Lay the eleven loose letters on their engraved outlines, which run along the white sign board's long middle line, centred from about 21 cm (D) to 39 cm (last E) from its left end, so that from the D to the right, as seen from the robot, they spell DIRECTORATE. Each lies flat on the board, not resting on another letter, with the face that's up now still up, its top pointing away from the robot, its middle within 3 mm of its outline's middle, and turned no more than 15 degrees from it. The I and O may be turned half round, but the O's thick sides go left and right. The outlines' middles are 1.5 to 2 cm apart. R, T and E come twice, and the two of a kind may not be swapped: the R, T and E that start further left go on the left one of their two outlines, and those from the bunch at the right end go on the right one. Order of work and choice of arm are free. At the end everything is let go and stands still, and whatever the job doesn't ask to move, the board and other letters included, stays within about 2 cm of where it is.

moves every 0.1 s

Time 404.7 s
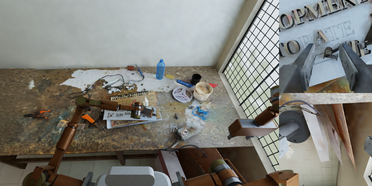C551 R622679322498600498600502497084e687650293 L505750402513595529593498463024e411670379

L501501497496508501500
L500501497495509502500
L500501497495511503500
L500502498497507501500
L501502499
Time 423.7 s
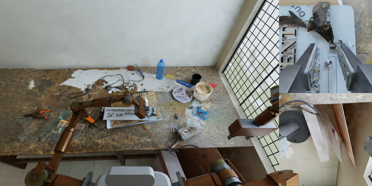C551 R622679322498600498600502497084e687650293 L514749400551586494494496400020e395690382

L502500498
L502500498
L502501498
L502501498
L501501499
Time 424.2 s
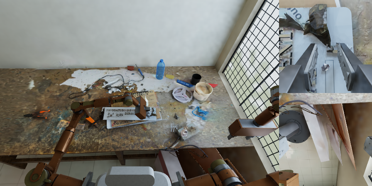C551 R622679322498600498600502497084e687650293 L515750399551586494494496400020e396690382

L501501498500501500500
L501501498
L502501498
L502500498
hold
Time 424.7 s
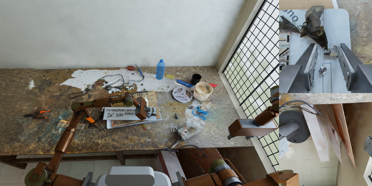C551 R622679322498600498600502497084e687650293 L515750398551586493493496400020e397691382

L501501500
L501502499
L502502499
hold
L501501500
L501501499
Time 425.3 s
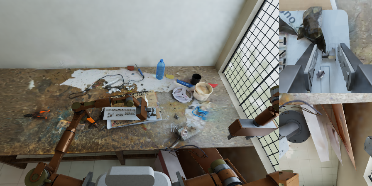C551 R622679322498600498600502497084e687650293 L516751398551586493493496400020e398691382

L502501499
hold
hold
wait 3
L500502499
L501503498
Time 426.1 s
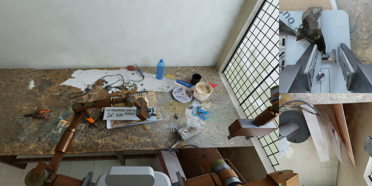C551 R622679322498600498600502497084e687650293 L517751398551586493493496400020e398691382

L500504499
L500504500
L500502500500501500495
L500500500500501500495
hold
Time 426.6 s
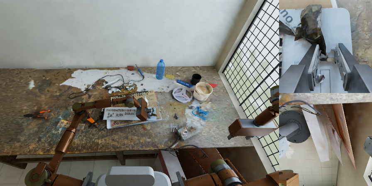C551 R622679322498600498600502497084e687650293 L517752398551586493492497400016e398692382

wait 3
L499495500
L499489500
L499490500
L498495505
L497497508
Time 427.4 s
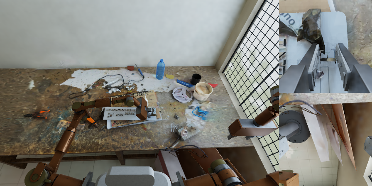C551 R622679322498600498600502497084e687650293 L516750398551586492492496400016e398690382

L497498506
L497499506500499500500
L497500506
L498500505
L498501505
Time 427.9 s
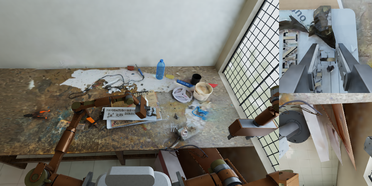C551 R622679322498600498600502497084e687650293 L515749401551586493492496400016e398690382

L498501506
L498500505
L498501503
L499501503500499500500
L499500502
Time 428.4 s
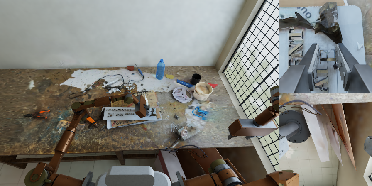C551 R622679322498600498600502497084e687650293 L514750403551586493493496400016e398691382

L499500502
L499501503
L499501503
L499501502
L499501502
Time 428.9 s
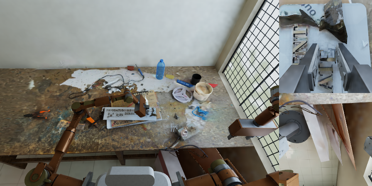C551 R622679322498600498600502497084e687650293 L514750405551586494493496400016e397691382

L500501502
L500501502500499500500
L499500502
L499500502
L500501500
L501501499
L501501500
L501501500
L501501500
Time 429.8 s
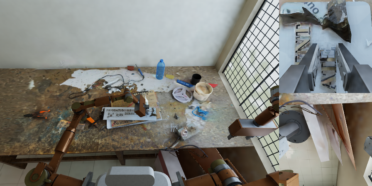C551 R622679322498600498600502497084e687650293 L514751405551586494494496400016e397691382

L501502500
L501502499
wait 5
L501501499
L502501498
L501502499
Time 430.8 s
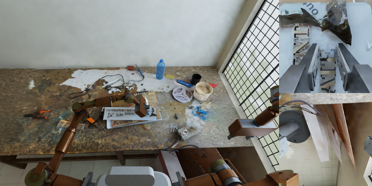C551 R622679322498600498600502497084e687650293 L514751405551586494495496400016e398692382

L500502501
L500502501
L500503500
L500502500501500500507
L500500500500500500507
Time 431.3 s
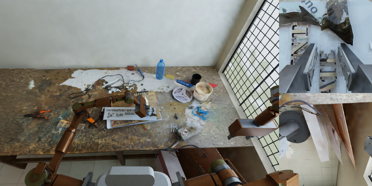C551 R622679322498600498600502497084e687650293 L515752405551586494495497400022e398692382

hold
hold
hold
hold
L499495501
L499490501
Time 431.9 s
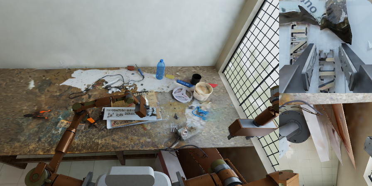C551 R622679322498600498600502497084e687650293 L514752405551586494494496400022e398692382

L497489500501500501540
L493489500501500502540
L494492501500500502540
L494493501500500502522
L492491500500500503506
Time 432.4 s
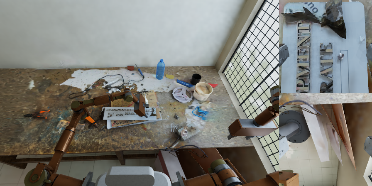C551 R622679322498600498600502497084e687650293 L511747405547588494494497400084e397688382

L493492501
L493492501500500502500
L490491501500500503500
L491492501
L490492501500500502500
